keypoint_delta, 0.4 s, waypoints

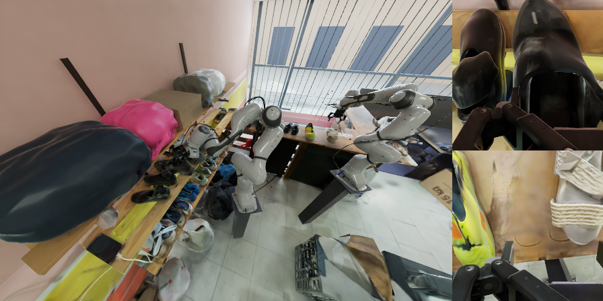R 1186 752 1252, 0 100 0, 87 0 -49, 89. L -339 670 609, -64 77 1, 23 17 96, 78. Camera 968, 0 69 73, 100 0 0

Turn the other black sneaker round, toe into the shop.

R500500500 L585467467590540442587554524
